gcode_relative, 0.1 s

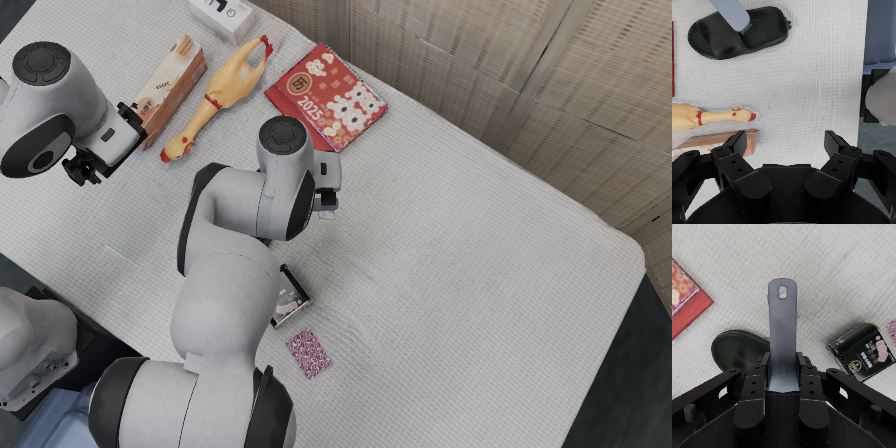R 487 -2 150, -1 1 -100, -76 -65 0, 26. L 330 251 300, -1 2 -100, -100 0 1, 85. Camera 211 -320 1425, 22 17 -96, 62 -78 0

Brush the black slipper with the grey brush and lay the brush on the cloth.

T1 G91 G1 X-1.3 Y1.3 Z0.0 A0.0 B0.0 C0.0 S0.3
